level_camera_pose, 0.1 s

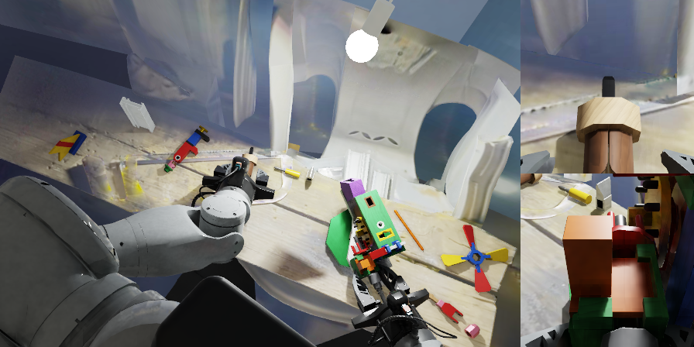R 212 894 103, -30 51 81, 94 0 35, 36. L -33 933 336, 14 71 69, 98 1 -21, 53. Camera 972, 0 94 33, 100 0 0
R553723276470551581594500535036 L492733334514571569598501479053

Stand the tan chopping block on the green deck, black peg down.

R553723276470551581594500535000 L493734337515572568598500478054
